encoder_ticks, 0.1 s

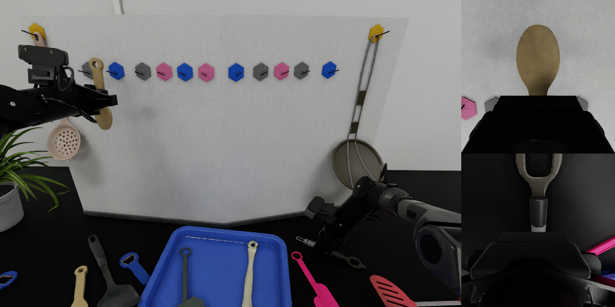R joints -7 132 -102 23 62 -73, 485 -293 20, 21 29 -94, -81 59 0, 39. L joints 0 103 -108 -26 19 26, 548 259 436, 98 -16 -9, 16 99 0, 20. Camera 1 -12 549, 90 -4 -43, -5 -100 0
1964,3547,884,2310,2750,1222,39,2043,3219,821,1748,2267,2339,20

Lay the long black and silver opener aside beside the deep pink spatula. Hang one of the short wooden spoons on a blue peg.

1967,3527,872,2303,2779,1240,41,2038,3253,798,1744,2264,2347,0
